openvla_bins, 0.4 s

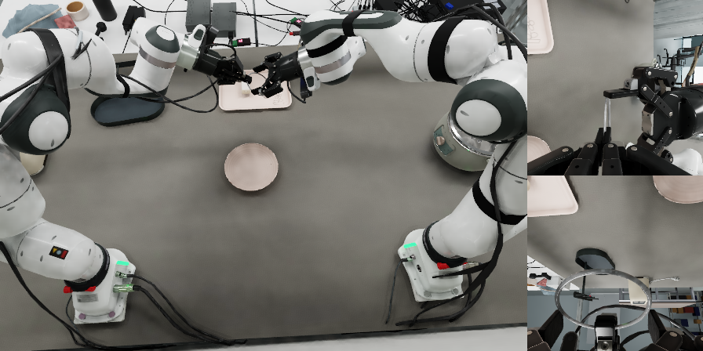R -35 -305 1026, -86 18 48, -5 90 -43, 89. L -51 -309 1019, 87 26 42, 49 -35 -79, 4. Camera 1081, -1 -44 -90

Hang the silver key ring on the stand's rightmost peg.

170 109 95 128 128 128 255 123 128 128 126 121 124 1
